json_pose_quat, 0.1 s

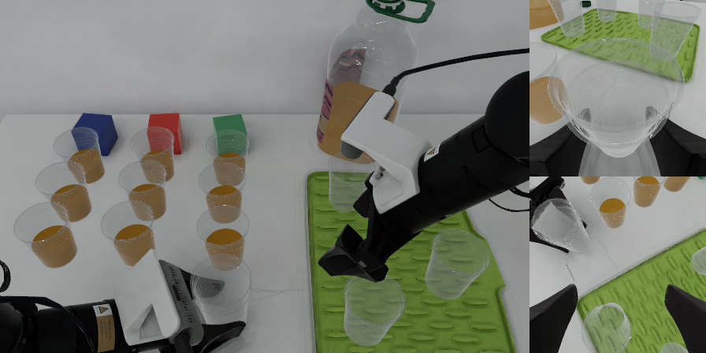R 315 -73 134, 22 47 -86, 86 -51 -5, 86. L 282 70 31, 41 -80 -44, -89 -45 -1, 52. Camera 27 19 511, 70 0 -71, 0 -100 0
{"right": {"position": [0.315, -0.073, 0.134], "rotation": [0.154, -0.840, -0.472, -0.219], "gripper": 0.086}, "left": {"position": [0.282, 0.070, 0.031], "rotation": [0.273, 0.723, -0.446, 0.450], "gripper": 0.052}}

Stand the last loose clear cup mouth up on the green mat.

{"right": {"position": [0.289, 0.009, 0.149], "rotation": [0.205, -0.744, -0.600, -0.213]}, "left": {"position": [0.283, 0.070, 0.031], "gripper": 0.050}}
